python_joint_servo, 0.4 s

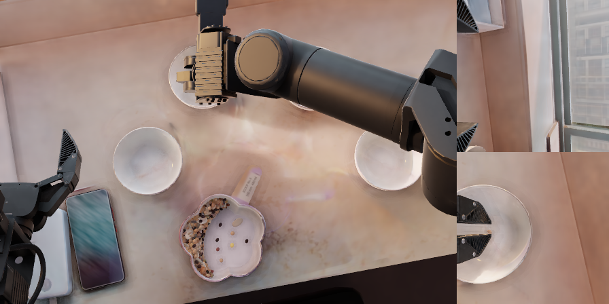R joints -74 -5 99 -51 -146 21 -51, 552 38 36, 25 11 -96, -16 -98 -15, 15. L joints 22 23 13 -136 26 39 -3, 474 296 211, 94 -14 -31, -15 -99 -1, 108. Camera 208 54 998, 22 -4 -98, -18 -98 0
right.servo_j([-1.294, -0.088, 1.723, -0.884, -2.556, 0.367, -0.895])
right.gripper.move(0.015)
left.servo_j([0.381, 0.397, 0.233, -2.370, 0.449, 0.679, -0.051])
left.gripper.move(0.108)

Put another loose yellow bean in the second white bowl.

right.servo_j([-1.349, -0.251, 1.662, -1.269, -2.621, 0.275, -1.101])
right.gripper.move(0.011)
